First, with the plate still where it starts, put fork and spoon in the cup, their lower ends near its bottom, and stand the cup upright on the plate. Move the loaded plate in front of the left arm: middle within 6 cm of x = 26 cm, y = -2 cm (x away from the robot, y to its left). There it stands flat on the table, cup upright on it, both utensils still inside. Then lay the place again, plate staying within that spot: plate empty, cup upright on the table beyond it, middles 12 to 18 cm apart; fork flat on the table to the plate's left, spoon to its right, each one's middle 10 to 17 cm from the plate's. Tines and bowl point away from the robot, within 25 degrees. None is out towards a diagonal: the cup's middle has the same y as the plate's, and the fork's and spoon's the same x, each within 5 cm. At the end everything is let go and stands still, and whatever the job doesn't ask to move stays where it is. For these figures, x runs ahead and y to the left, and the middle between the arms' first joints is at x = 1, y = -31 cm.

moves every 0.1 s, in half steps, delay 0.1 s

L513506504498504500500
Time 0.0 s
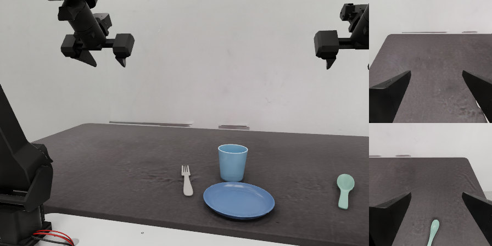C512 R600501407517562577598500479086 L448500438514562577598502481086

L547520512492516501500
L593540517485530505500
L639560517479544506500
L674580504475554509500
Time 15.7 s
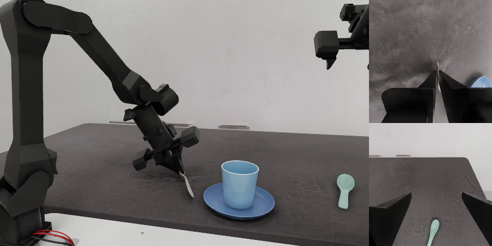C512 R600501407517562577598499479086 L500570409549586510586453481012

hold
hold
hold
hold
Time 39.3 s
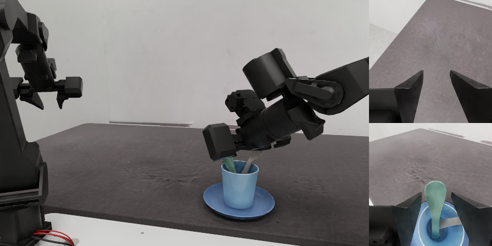C512 R523544383459553574587499549049 L406529432484576563597501523044

hold
hold
R505492493
R509486484
R511480482
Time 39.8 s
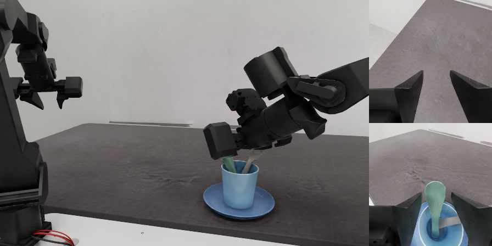C512 R524543382459553574587499549049 L406529432484576563597501523044

R511480482
R511478482
R508486486
R509492484500498500506
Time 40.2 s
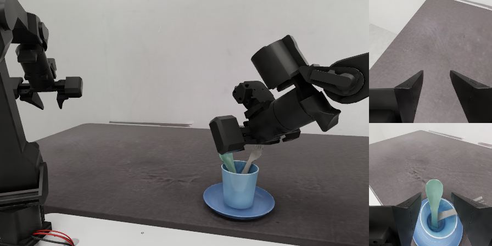C512 R526539378459553574587499549049 L406529432484576563597501523044

R512494479500496500506
R514496477
R512498477
R511496482500498500500
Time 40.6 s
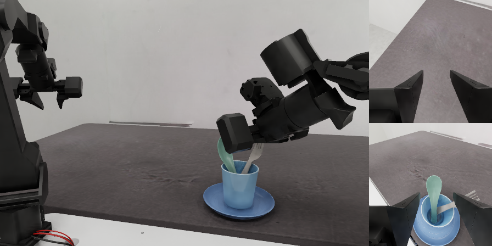C512 R528538374458553574587499550056 L406529432484576563597501523044

R509496484
R508498486500498500500
R506498487500496500504
R506498489
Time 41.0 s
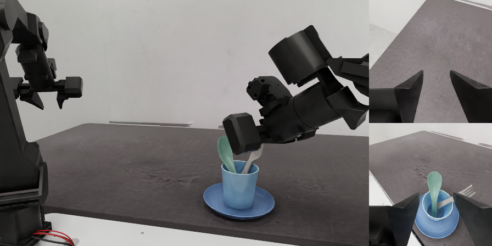C512 R530537371457553573586499551056 L406529432484576563597501523044

R506498489
R506498489
R506500491
R504500491500498500500
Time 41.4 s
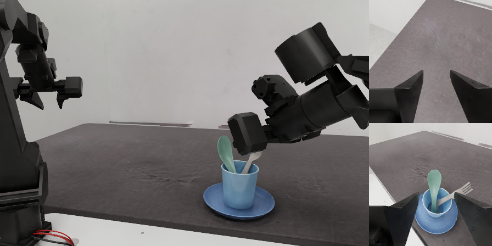C512 R531536369456553573585499552059 L406529432484576563597501523044

R504500491
R504498491
R505500493498498500500
R503498493
